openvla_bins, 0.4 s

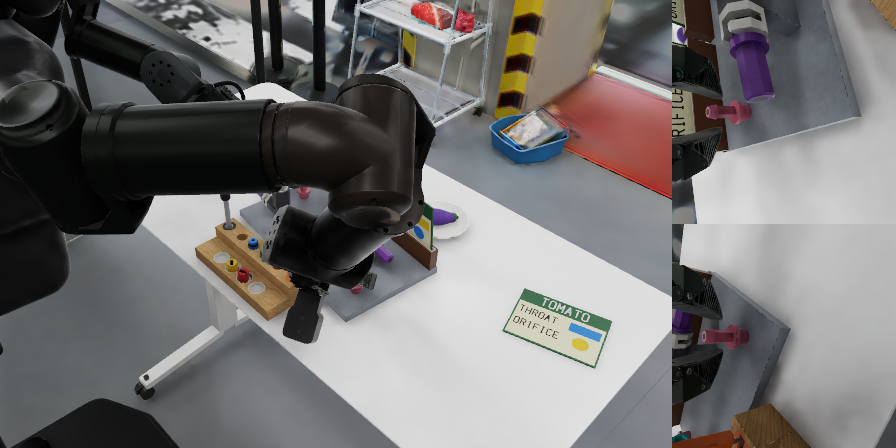R 32 94 1182, 26 22 94, -91 -26 31, 33. L -80 -95 1403, 60 45 66, -34 -59 73, 32. Camera 890, 1 -77 -64

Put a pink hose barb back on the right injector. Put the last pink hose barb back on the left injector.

130 130 137 128 128 128 84 133 132 134 128 128 128 85
